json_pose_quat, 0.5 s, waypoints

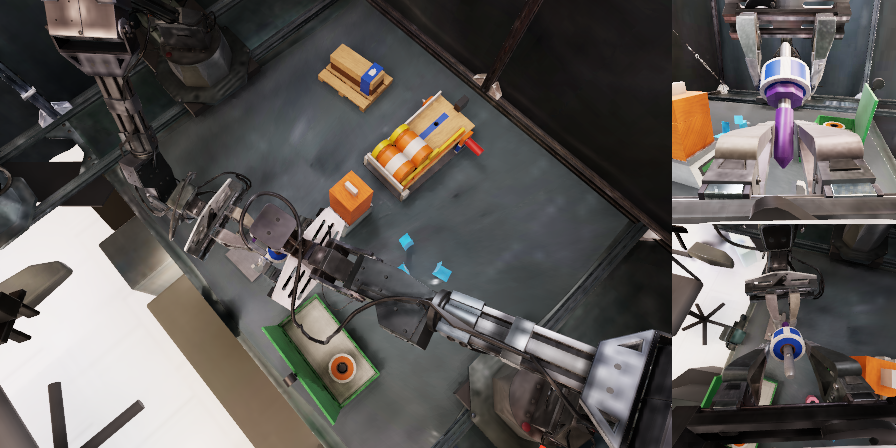R -157 -5 157, -21 67 -71, 96 29 -1, 48. L -168 31 116, 33 -94 10, -94 -33 0, 14. Camera -187 -190 793, 19 22 -96, 74 -67 -1
{"right": {"position": [-0.157, -0.005, 0.157], "rotation": [0.308, -0.553, -0.741, -0.222], "gripper": 0.048}, "left": {"position": [-0.168, 0.031, 0.116], "rotation": [0.428, 0.546, -0.390, 0.605], "gripper": 0.014}}

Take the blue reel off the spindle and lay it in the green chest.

{"right": {"position": [-0.149, -0.029, 0.183], "gripper": 0.004}, "left": {"position": [-0.169, 0.031, 0.116], "gripper": 0.000}}
